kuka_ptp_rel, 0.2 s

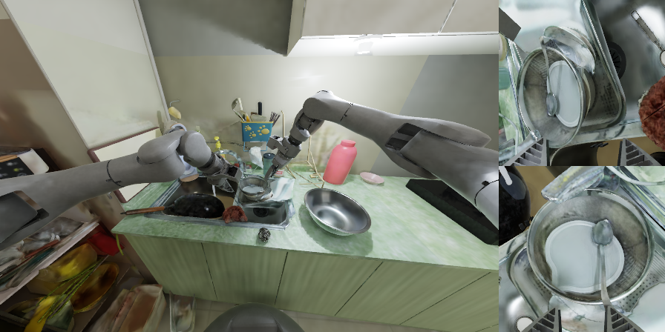R joints 38 -36 -74 -81 71 -79 16, 647 -82 148, 28 31 -91, 73 -68 0, 34. L joints -12 64 62 -141 17 46 -68, 560 93 168, 56 -27 -79, -71 34 -62, 55. Base. Camera 43 27 554, 87 -1 -49, -1 -100 0

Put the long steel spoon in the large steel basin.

R: GRIP(35.1)
L: GRIP(54.2)
SET_base({forward 4.7, left 1.2, turn_left -0.27})
